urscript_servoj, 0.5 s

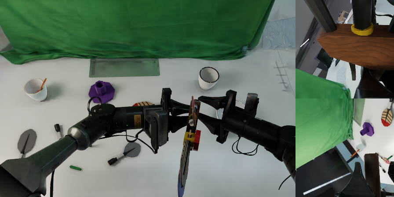R joints -4 73 -43 79 42 13, 326 -146 248, 60 71 -36, -55 5 -83, 45. L joints -36 102 -69 73 -54 0, 294 -109 271, 11 -99 -9, -54 1 -84, 22. Camera 12 15 824, 51 -2 -86, -1 -100 2
servoj([-0.0635, 1.2761, -0.7493, 1.3850, 0.7304, 0.2251]) # right
rq_move(138) # right
servoj([-0.6328, 1.7726, -1.1956, 1.2769, -0.9343, 0.0020]) # left
rq_move(198) # left

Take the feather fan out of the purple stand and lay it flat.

servoj([-0.0140, 1.3146, -0.7641, 1.4305, 0.6797, 0.1927]) # right
rq_move(140) # right
rq_move(255) # left
